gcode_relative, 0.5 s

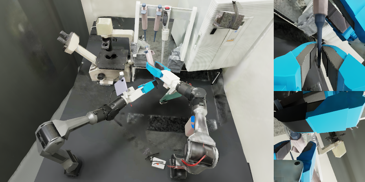R 469 -131 314, 78 58 -26, -47 80 37, 49. L 392 -154 255, 68 -72 -10, -34 -43 84, 8. Camera -167 -42 992, 56 -1 -83, 2 -100 3

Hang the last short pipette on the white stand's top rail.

T1 G91 G1 X-22.9 Y-64.0 Z5.7 A-1.7 B-0.3 C-6.3 S58.7
T2 G91 G1 X10.6 Y3.4 Z11.7 A1.4 B-4.6 C1.3 S0.0
